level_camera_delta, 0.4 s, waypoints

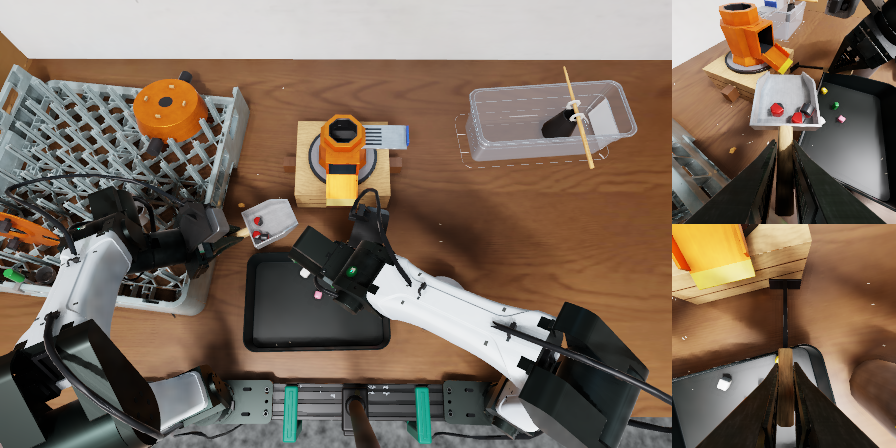R 43 709 185, 10 90 43, 97 1 -25, 14. L -181 667 212, 76 54 35, 41 0 -91, 14. Camera 789, 0 94 33, 100 0 0

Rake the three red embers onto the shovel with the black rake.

R465500502500500500486 L500500500500500500486
